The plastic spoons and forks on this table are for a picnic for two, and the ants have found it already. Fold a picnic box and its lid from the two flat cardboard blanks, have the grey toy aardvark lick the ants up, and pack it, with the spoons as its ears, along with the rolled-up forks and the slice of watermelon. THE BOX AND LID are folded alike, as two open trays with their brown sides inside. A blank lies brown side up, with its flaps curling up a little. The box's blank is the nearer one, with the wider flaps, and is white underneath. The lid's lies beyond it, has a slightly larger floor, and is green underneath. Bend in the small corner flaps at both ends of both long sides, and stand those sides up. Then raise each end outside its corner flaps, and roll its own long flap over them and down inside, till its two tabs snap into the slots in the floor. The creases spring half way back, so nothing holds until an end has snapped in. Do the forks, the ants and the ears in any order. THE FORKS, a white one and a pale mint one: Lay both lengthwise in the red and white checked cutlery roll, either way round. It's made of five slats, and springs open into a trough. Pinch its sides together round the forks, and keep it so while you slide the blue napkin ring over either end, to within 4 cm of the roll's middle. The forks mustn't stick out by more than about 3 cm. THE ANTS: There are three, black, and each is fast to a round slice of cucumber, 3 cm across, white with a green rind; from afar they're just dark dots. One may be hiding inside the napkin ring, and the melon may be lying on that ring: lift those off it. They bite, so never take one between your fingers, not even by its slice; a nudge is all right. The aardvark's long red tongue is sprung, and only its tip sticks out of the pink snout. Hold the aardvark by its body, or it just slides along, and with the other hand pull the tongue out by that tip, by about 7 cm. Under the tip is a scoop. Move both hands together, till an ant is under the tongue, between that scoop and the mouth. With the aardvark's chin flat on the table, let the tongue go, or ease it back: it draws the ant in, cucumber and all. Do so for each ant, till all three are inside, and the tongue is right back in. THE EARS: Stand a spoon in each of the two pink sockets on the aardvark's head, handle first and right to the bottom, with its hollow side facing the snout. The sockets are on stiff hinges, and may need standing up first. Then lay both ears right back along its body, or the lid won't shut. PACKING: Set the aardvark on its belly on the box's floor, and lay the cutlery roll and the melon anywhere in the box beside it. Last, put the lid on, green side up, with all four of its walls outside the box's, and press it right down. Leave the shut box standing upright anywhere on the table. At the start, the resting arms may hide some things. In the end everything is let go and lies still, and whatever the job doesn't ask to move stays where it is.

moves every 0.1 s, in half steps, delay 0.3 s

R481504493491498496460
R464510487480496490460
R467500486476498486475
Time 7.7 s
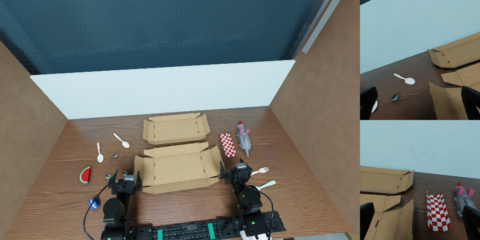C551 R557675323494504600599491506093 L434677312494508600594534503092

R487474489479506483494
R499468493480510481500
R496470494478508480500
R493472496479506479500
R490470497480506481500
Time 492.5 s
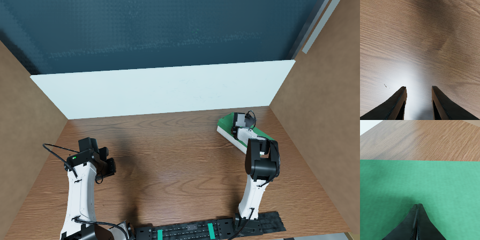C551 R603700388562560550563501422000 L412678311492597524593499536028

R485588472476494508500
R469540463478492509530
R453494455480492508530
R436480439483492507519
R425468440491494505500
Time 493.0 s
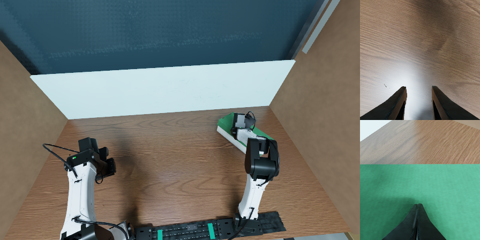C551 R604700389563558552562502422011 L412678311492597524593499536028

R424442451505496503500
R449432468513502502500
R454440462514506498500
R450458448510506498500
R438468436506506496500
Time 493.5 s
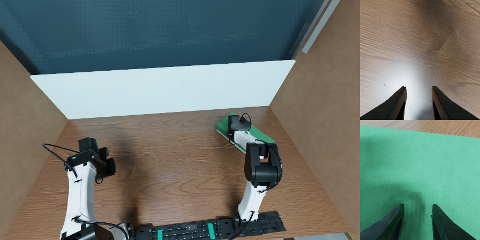C551 R592700379557567547567495426030 L412678311492597524593499536028

R435466437511506496500
R439468439513508497500
R445474439511508496500
R465476458511510496500
R473480464511510496500
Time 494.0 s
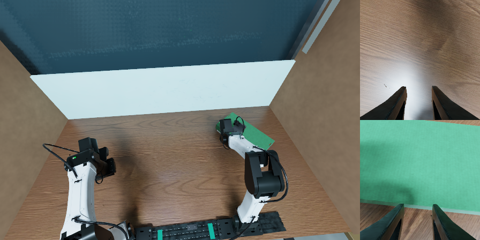C551 R580697369557566549568495427030 L412678311492597524593499536028

R478482464511508496500
R474486463510506498500
R478482467510506498500
R483480471510506498500
R487480476510506498500
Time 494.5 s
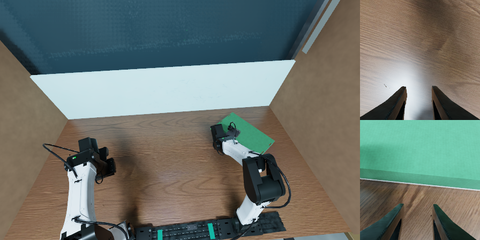C551 R571698362558565549567495426030 L412678311492597524593499536028

R488480479508506497500
R488480479508506497500
R490480479508506497500
R495480482508504497500
R500478487508504497500
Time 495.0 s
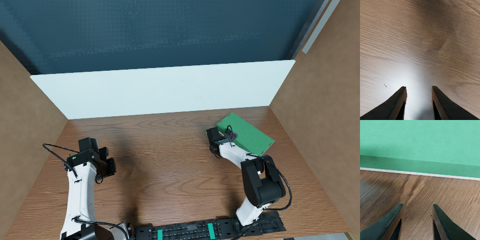C551 R567699359559565549567496426030 L412678311492597524593499536028

R501480489508504497500
R500482491506504496500
R500482491506502496500
R500482491506502496500
R500482491506502496500
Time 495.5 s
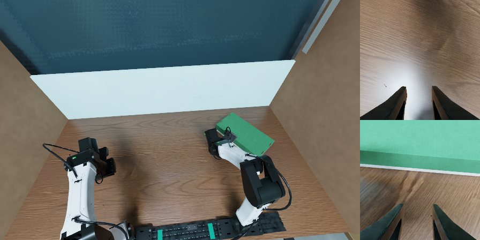C551 R567700357559565548566496425030 L412678311492597524593499536028

R499480493506502496500
R499480493506502496500
R499480493506502496500
R499480493506502496500
R499480493506502496500
R501482494506502496500
R503486495505502498500
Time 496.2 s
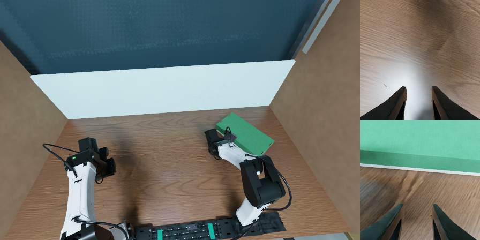C551 R567700357559564548566495425030 L412678311492597524593499536028

R502494496
R501498498
R499496497
R498496499
hold
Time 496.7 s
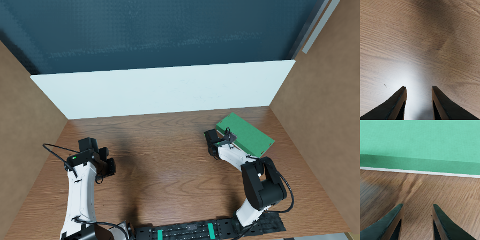C551 R567698356561562549565496424030 L412678311492597524593499536028

hold
hold
hold
hold
hold
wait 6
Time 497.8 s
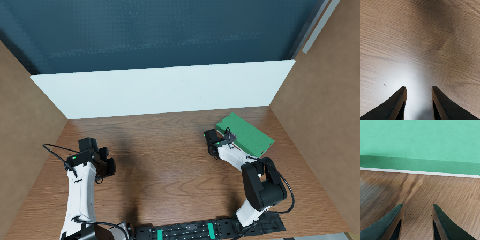C551 R566697356561562550565497424030 L412678311492597524593499536028

hold
hold
hold
hold
hold
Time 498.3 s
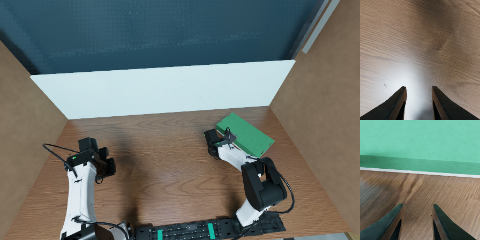C551 R566697356561562550565497424030 L412678311492597524593499536028

hold
hold
hold
hold
hold
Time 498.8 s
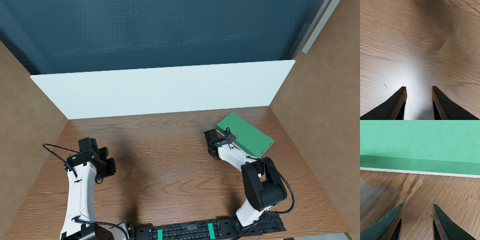C551 R566697356561562550565497424030 L412678311492597524593499536028

done
